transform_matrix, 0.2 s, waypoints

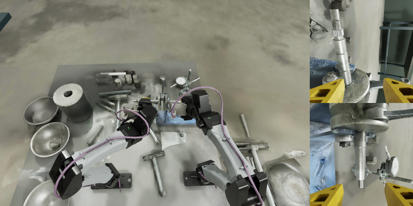R 303 -132 242, 73 31 -61, 65 -2 76, 46. L 305 48 252, 94 -5 -33, 33 -4 94, 42. Camera -178 14 958, 57 -1 -82, -3 -100 -1
right matrix: -0.224 0.647 0.729 0.303 0.950 -0.022 0.311 -0.132 0.217 0.762 -0.610 0.242; gripper: 0.046
left matrix: 0.062 0.329 0.942 0.305 0.998 -0.036 -0.053 0.048 0.016 0.944 -0.331 0.252; gripper: 0.042

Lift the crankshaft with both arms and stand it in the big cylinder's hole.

right matrix: -0.215 0.652 0.727 0.302 0.951 -0.030 0.308 -0.134 0.222 0.757 -0.614 0.238
left matrix: 0.053 0.342 0.938 0.300 0.999 -0.022 -0.048 0.049 0.005 0.940 -0.342 0.237
